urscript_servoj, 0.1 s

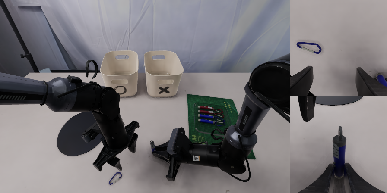R joints 28 123 -19 -40 -67 -5, 221 -43 22, 31 81 -50, 93 -37 -1, 12. L joints -43 102 -54 -18 51 -87, 183 62 65, -16 -17 -97, 83 -56 -4, 58. Camera -9 1 493, 74 -1 -68, -1 -100 0
servoj([0.4830, 2.1394, -0.3291, -0.7025, -1.1729, -0.0804]) # right
rq_move(224) # right
servoj([-0.7431, 1.7766, -0.9468, -0.3159, 0.8895, -1.5235]) # left
rq_move(107) # left

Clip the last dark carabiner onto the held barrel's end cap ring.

servoj([0.4901, 2.1219, -0.3350, -0.7156, -1.1255, -0.0571]) # right
rq_move(255) # right
servoj([-0.8164, 1.7308, -0.8688, -0.2053, 0.8367, -1.5801]) # left
rq_move(105) # left
